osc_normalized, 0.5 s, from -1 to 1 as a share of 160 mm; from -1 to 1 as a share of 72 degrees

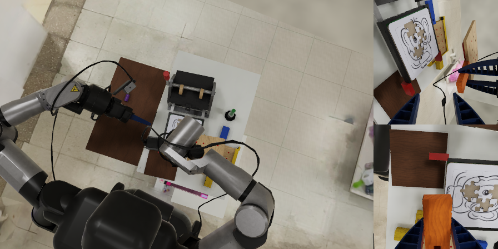R 305 -45 176, -3 9 -100, 96 27 -1, 29. L 345 101 191, 3 -86 -50, -8 -50 86, 39. Camera 228 -119 1245, 16 8 -98, 41 -91 0

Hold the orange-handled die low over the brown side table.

[0.119, 0.040, 0.017, 0.079, 0.007, -0.134, 1.00, -0.027, -0.251, 0.017, -0.129, 0.043, 0.000, 0.22]
